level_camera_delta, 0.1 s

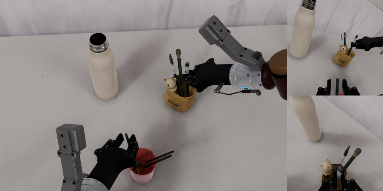R 107 667 479, -65 63 43, 55 0 83, 6. L -37 659 302, 37 34 86, 90 -36 -25, 24. Camera 782, 0 85 53, 100 0 0

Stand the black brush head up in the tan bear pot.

R502509499500500499494 L503501503500500500501
